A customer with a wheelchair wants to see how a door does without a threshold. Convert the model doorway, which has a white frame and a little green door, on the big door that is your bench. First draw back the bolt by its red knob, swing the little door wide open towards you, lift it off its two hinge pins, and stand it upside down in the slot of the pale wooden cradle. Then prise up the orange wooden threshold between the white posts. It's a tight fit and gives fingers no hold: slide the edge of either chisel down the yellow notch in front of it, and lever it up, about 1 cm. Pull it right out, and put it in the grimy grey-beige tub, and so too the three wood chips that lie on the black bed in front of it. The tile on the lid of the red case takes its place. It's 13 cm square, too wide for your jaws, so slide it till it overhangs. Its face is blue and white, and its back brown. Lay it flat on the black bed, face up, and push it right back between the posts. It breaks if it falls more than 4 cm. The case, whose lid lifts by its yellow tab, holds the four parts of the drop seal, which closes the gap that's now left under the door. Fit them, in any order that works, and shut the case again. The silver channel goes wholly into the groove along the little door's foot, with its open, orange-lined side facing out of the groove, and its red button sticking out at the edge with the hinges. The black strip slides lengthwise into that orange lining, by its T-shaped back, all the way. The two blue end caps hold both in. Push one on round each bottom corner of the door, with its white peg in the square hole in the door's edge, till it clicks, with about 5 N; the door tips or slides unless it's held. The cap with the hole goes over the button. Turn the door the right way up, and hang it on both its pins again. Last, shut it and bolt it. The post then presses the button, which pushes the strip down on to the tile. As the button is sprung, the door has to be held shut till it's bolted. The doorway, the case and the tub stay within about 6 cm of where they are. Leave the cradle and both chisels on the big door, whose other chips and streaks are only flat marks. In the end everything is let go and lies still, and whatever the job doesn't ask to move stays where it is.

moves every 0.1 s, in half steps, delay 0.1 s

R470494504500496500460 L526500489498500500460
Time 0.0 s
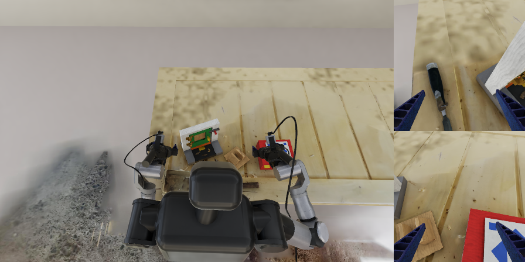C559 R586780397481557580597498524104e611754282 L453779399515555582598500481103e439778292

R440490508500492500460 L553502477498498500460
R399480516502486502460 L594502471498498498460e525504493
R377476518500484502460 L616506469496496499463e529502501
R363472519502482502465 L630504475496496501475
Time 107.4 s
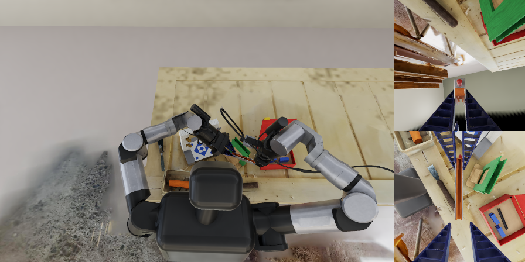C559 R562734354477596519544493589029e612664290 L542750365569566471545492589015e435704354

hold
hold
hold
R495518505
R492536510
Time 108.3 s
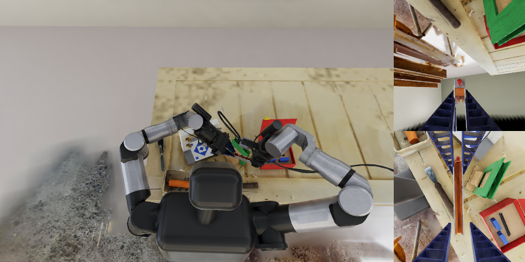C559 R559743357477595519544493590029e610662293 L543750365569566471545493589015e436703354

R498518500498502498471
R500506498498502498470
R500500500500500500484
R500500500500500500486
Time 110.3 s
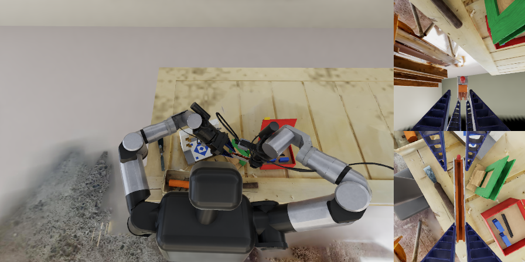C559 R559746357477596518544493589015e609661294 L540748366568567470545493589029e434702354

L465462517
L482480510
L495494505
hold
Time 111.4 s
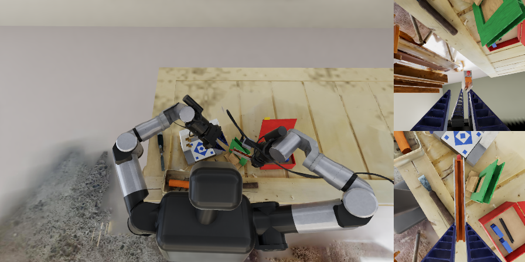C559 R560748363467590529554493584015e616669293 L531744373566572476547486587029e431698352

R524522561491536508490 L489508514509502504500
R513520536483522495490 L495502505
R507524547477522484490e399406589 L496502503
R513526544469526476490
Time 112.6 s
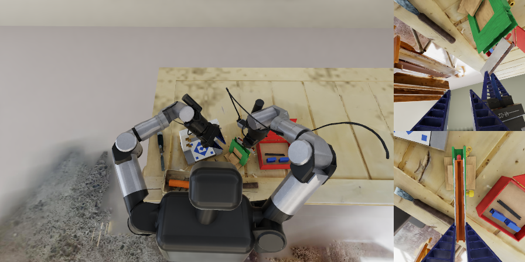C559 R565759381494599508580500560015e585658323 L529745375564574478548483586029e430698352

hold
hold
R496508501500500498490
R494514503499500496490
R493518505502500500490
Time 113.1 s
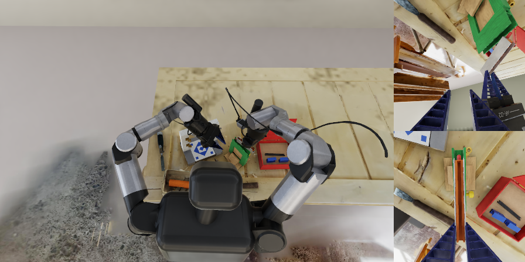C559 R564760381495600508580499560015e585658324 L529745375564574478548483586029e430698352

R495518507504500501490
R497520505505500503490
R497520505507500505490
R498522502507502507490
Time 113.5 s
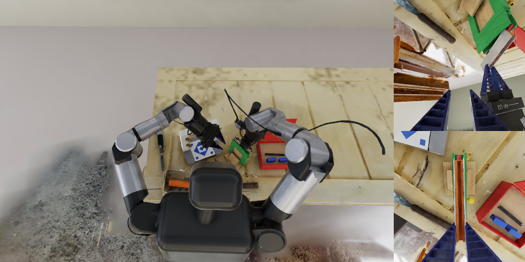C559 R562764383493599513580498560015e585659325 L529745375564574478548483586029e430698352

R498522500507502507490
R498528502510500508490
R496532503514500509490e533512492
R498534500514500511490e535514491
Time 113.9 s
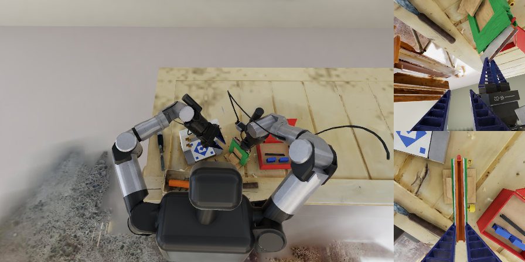C559 R562769385488597521580497560015e588660324 L529745375564574478548483586029e430698352

R494532499513498514490
R500520498505500507514
R501508496500500502514
R500500498500500500511
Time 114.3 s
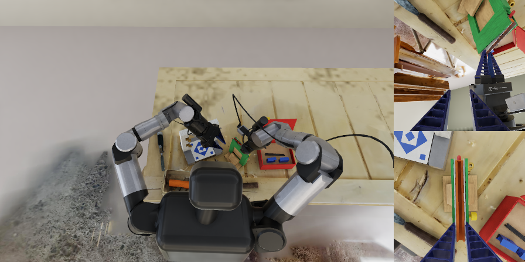C559 R561773385482595526580499560021e592662323 L529745375564574478548483586029e430698352

hold
hold
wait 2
R500474500
R500452502
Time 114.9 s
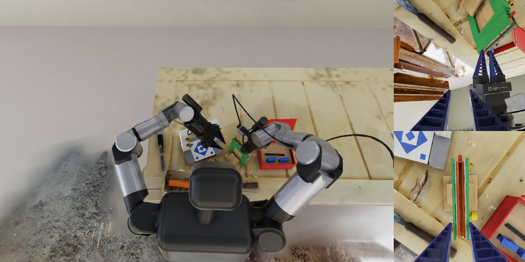C559 R562772384482595525580499560027e593661322 L529745375564574478548483586029e430698352

R499446504
R499454504
R498474502
R498490502
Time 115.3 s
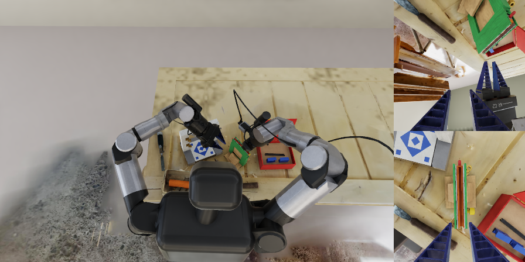C559 R562764384482595526580499560027e594659318 L529745375564574478548483586029e430698352

R498500500
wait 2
R522506488496516509500
R542510475491532518500
R568516460489546527500
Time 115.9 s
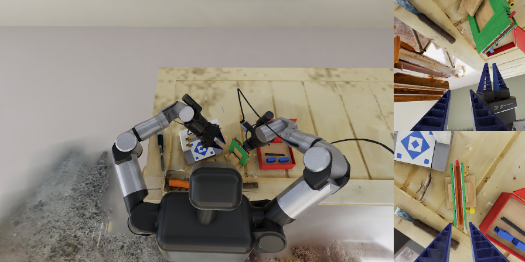C559 R566764382479594526586506551027e600662314 L529745375564574478548483586029e430698352

R576518452488554531500
R583522447484560534500
R582520449485560536500
R575516459486554531500
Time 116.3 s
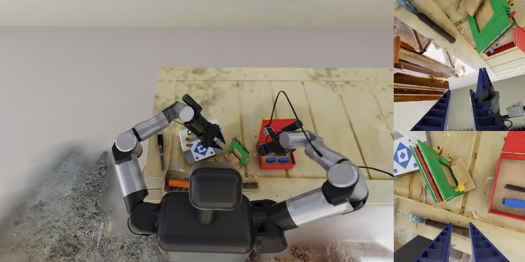C559 R580768373469591527595527516027e613669303 L529745375564574478548483586029e430698352

R546512475492534520500e530536455
R550512476490540522500
R559524480482556524500
R571538486473564518500
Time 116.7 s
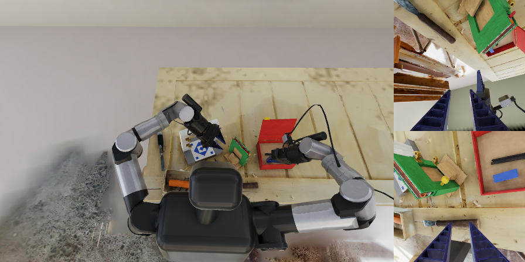C559 R591771367462587530587545481027e620677293 L529745375564574478548483586029e430698352

R546542507470562512500
R525542515469550508500
R514524520481532506500
R513526536478540504500
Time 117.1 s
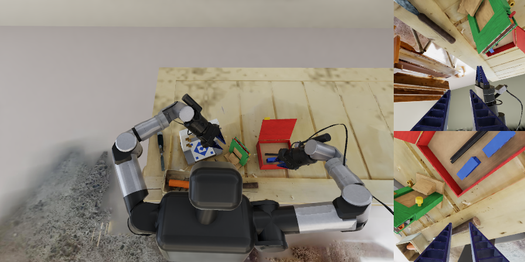C559 R601780367467591524566541437027e625694295 L529745375564574478548483586029e430698352

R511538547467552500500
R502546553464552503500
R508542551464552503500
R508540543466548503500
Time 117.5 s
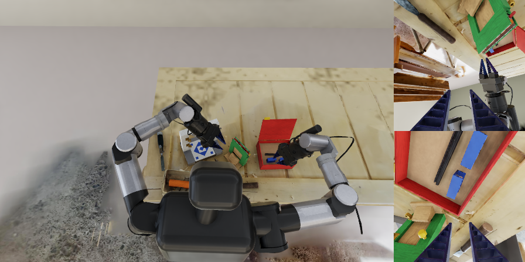C559 R604790376473596511535520409027e624713306 L529745375564574478548483586029e430698352

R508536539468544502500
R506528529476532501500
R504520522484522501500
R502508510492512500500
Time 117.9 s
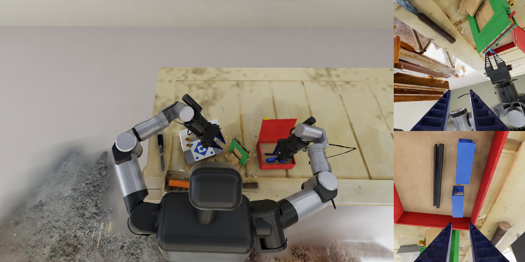C559 R605796382474597500512503401027e617720319 L529745375564574478548483586029e430698352

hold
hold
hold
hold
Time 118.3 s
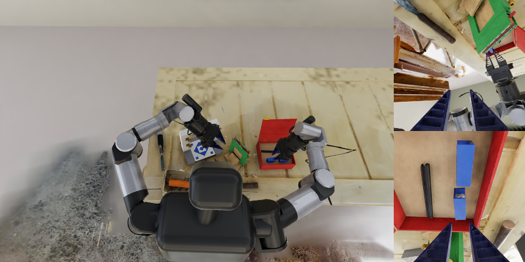C559 R605796382474597499510502401027e616722321 L529745375564574478548483586029e430698352

R496520501
R492538500500498502500
R489544496
R491540496
R493530497
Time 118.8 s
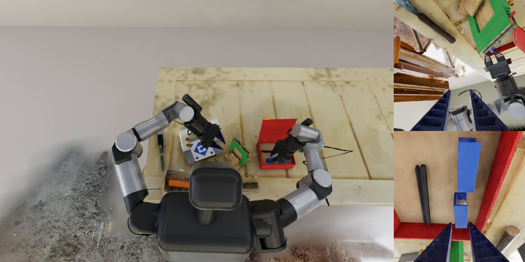C559 R603803383474596500511502401027e615724322 L529745375564574478548483586029e430698352

R495522497
R500512498500500500473
R500506498500500500473
R500504498500500500482
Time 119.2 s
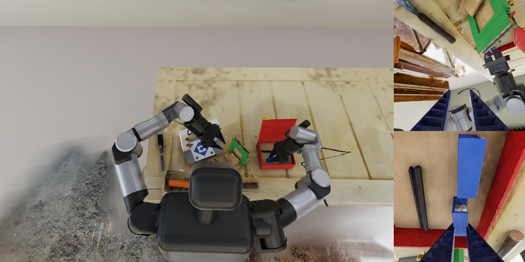C559 R602805383474596499511502401018e614725322 L529745375564574478548483586029e430698352

R500504498500500500482
R502504498500500500482
R502480498
R500456498
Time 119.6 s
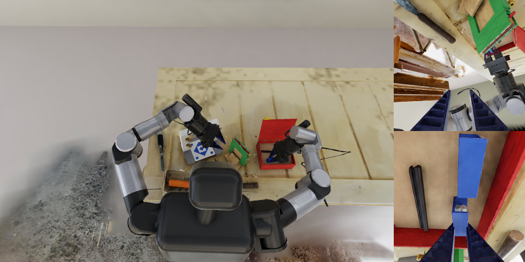C559 R602805382474596499511502401018e614725322 L529745375564574478548483586029e430698352

R500450502
R498456502
R498476500
R498490502
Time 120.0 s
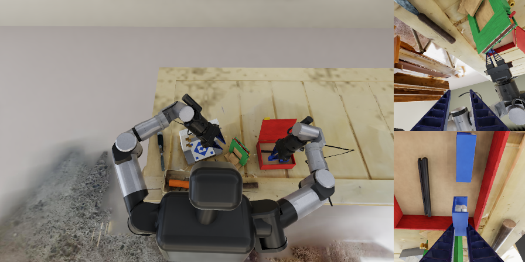C559 R603796382474597499511502401018e616721321 L529745375564574478548483586029e430698352

hold
hold
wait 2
R482480491505488505490 L496496489510516498514
R464458481513478512490 L490494478521532494514
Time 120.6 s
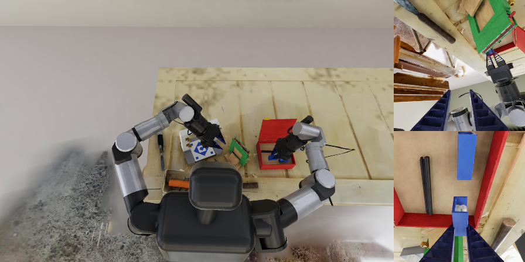C559 R601794382472596500514504401018e618720319 L528745374563574478552480583035e430698352

R444436466520462519490 L485490466531546490508
R428426457525452522490 L482490459536556487500
R415424453527448523490 L481486457538558486500
R411428450527446525490 L481488457538558488500
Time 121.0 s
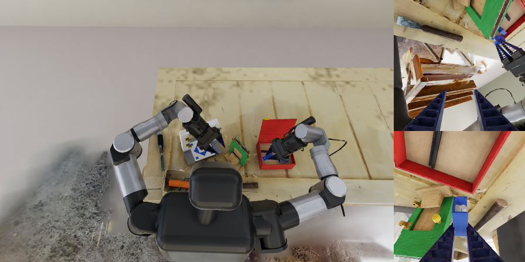C559 R589781376459591504538522410018e622716311 L525743368561575474573460555042e429698352

R406432449527444525490 L482490461535554489500
R407438451527444525490 L485490464531548490500e496512501
R405444453528444527490 L489492474523534491500e496512501
R405448453528442527490e495532505 L496494478515524493500
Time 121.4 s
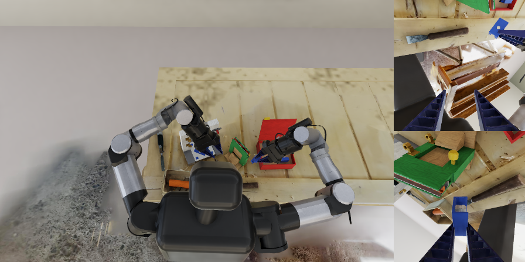C559 R567765365438579500565551443018e624715307 L522741360556578471582444511042e428699351

R403452454528442527490e489542516 L496498489506512499500
R404454458530442529490 L497500496
R406460459530442529490
R407464461528442529490
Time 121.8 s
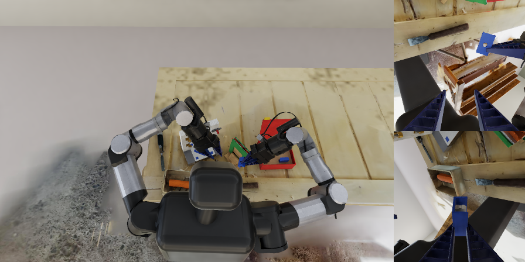C559 R547756356426566487568572486018e621722311 L521741359555578471583444505042e427699351

R416470466525448526490
R427476469523454522490
R447484478515468515490e478506533
R462490485510478510490e486496523
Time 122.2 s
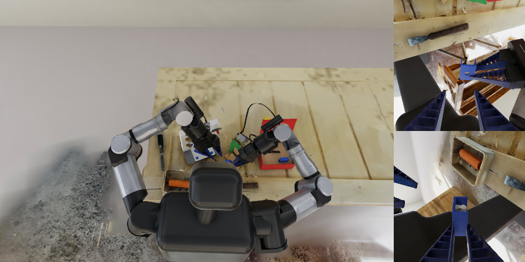C559 R532751349423557472554582518018e615728319 L521741359555578470583444505042e428699351

R482498493505490505490
R493500497
hold
hold
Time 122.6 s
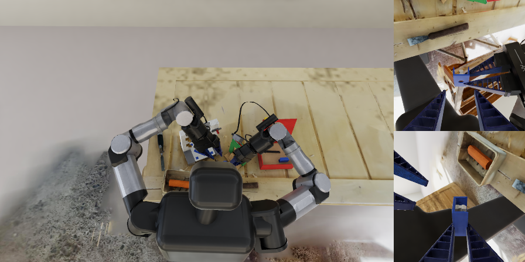C559 R530750349423556470552583522018e614728321 L521741359555578470583444505042e428700352

L513514493502500498500
L524530489
L528540484
L528540486
L522534488
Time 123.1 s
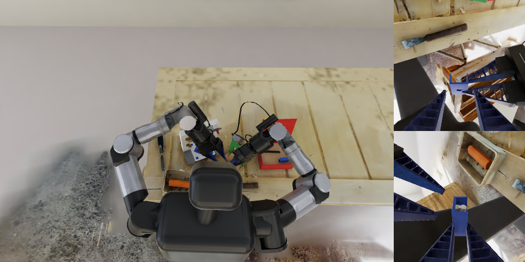C559 R530750349423556470552583522018e614728321 L527747357556578471582443504042e429702352

L516528489
L509516494500500500460
L504506497500500500460
L502500502500500498471
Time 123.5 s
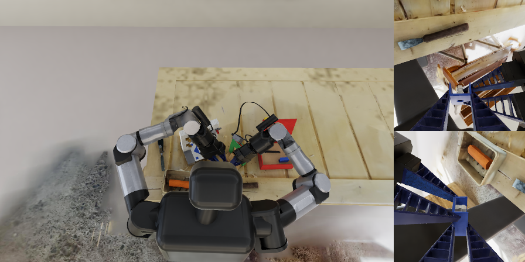C559 R530751349423556469552583522018e614728321 L528750355556578471582443504030e431704353

L502500502500500498471
L502500502500500500471
hold
hold
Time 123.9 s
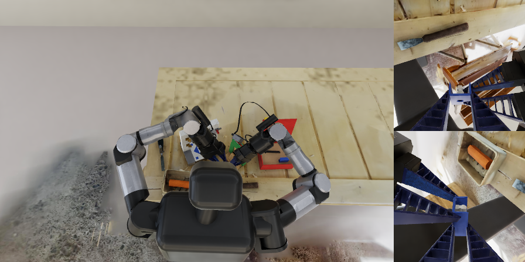C559 R530751349423556469552583522018e614728321 L529750355556578470582443504030e431704353

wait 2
R500498500500500500516
R500498500500500500516
R500500500500500500513
hold
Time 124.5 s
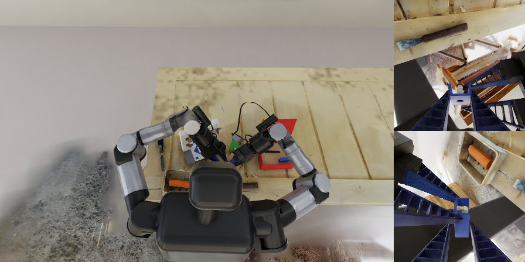C559 R530750349423556469551583522032e614728321 L529750355556577470582443504030e431704353

hold
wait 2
R522486508
R542470516
R540456529515498501511
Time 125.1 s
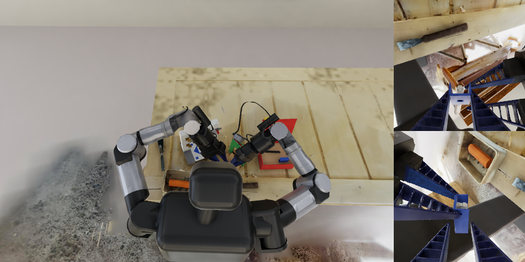C559 R532749349423556469551583522032e614726321 L529750355556578470582443504030e431704353

R528450531529494502511e512450500
R521444537549490503507e517444495
R519446545562488504500
R517456548569484507500 L500500510484488499490
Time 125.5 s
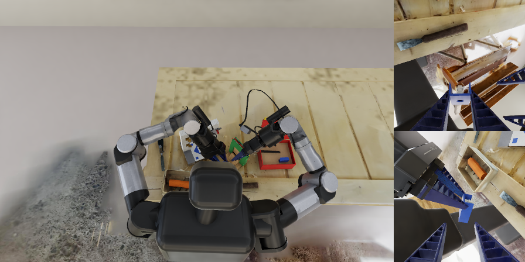C559 R539737357423561482546572552043e617718320 L529750355556578470582443504030e431705353

R517470548571484507500 L502498520467476496490
R517490546571486507500e523498459 L507500533446460496490
R517504546569486507500e523514453 L510498541434450497490
R518522539560488505500 L507498547430448495490
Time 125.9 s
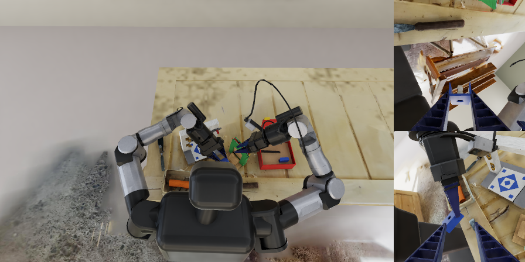C559 R542734368420560506534537587043e620719314 L530749361566564461574450544030e430710353

R515528534552488504500 L507498547430448495490
R510528522537492503500 L509498547432448495490
R507524515525496503500 L509498547434448495490e479558486
R503514507513498502500 L504498542442456495490e477552484
